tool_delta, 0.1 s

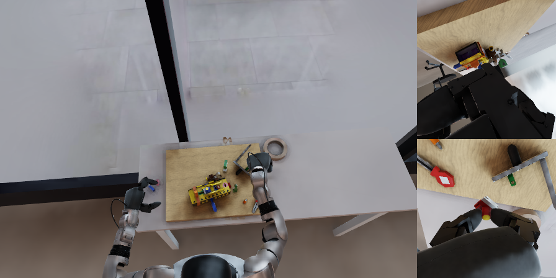R 180 1048 447, 26 96 8, -29 0 96, 11, tips -10 68 124, -10 87 122, -47 34 57. L -221 1020 344, 87 39 30, -13 -41 90, 63, tips 31 40 121, 33 113 127, 51 33 44. Camera 1173, -2 87 49, 100 2 0

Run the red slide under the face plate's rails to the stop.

R530499481495501477489t500500500i500501500 L500500500500500500498t500500500i500500500
